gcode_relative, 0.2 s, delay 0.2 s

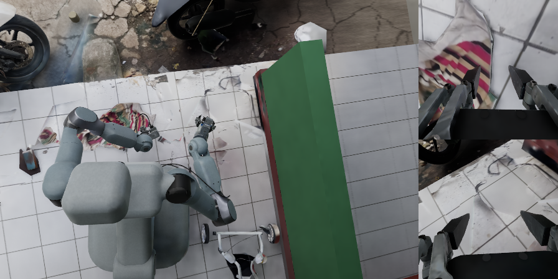R 328 -396 236, 59 -27 -76, -43 -90 0, 81. L 275 -7 21, 34 8 -94, -84 -43 -33, 45. Camera 145 -197 1683, 4 -14 -99, -1 -99 14

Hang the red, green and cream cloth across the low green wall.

T1 G91 G1 X1.1 Y5.0 Z-1.9 A0.6 B0.9 C0.9 S81.1
T2 G91 G1 X-5.8 Y5.0 Z30.0 A-0.9 B0.8 C0.6 S71.4
